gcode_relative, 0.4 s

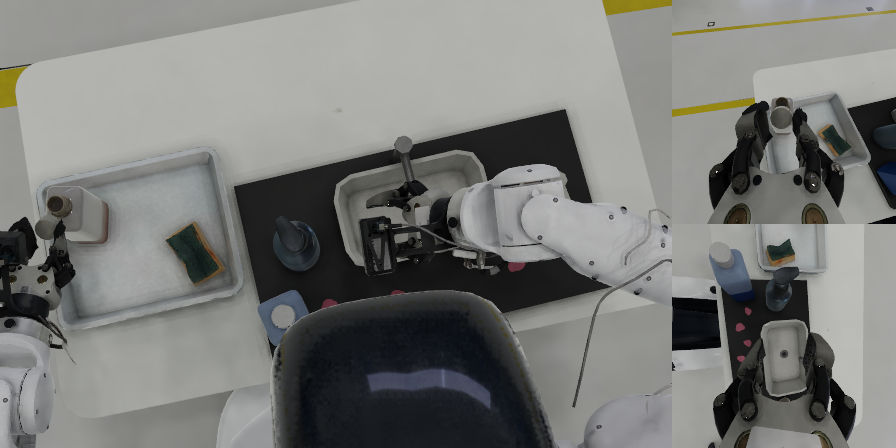R 316 -67 237, 16 64 -75, 98 0 21, 56. L 382 384 226, 89 -14 -43, -15 -99 0, 30. Camera 160 20 1348, 15 -2 -99, -16 -99 0

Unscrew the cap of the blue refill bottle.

T1 G91 G1 X-25.8 Y39.6 Z-4.5 A-4.9 B3.0 C7.5 S57.0
T2 G91 G1 X0.0 Y0.0 Z0.0 A0.0 B0.0 C0.0 S0.0
